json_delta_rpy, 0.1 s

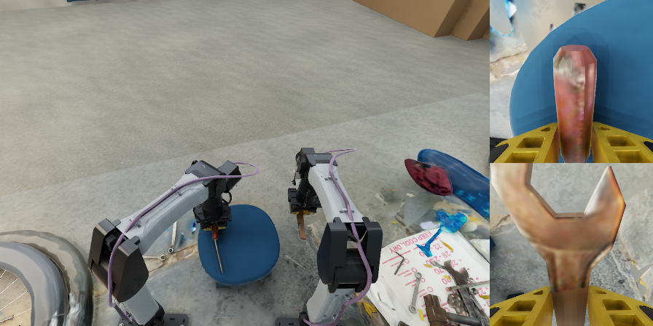R 319 -214 144, 0 0 -100, 0 -100 0, 23. L 247 63 162, -2 2 -100, 15 -99 -2, 20. Camera -88 -35 837, 67 1 -75, 3 -100 1

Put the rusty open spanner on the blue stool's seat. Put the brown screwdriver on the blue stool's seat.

{"right": {"grip": 0.00}, "left": {"position": {"x": -0.7, "y": 0.3, "z": -0.9}, "grip": 0.00}}
